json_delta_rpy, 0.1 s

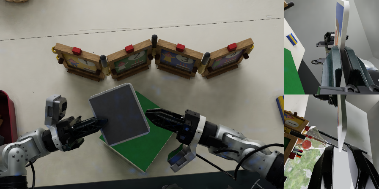R 257 -14 208, 39 92 4, -46 16 87, 17. L 252 85 188, 22 -92 31, -47 18 87, 4. Camera 85 14 946, 28 -2 -96, -6 -100 0

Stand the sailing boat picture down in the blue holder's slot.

{"right": {"position": {"x": 0.5, "y": 2.9, "z": 0.6}, "rotation": {"roll": -0.1, "pitch": -0.2, "yaw": 0.1}, "grip": 0.20}, "left": {"grip": 0.00}}
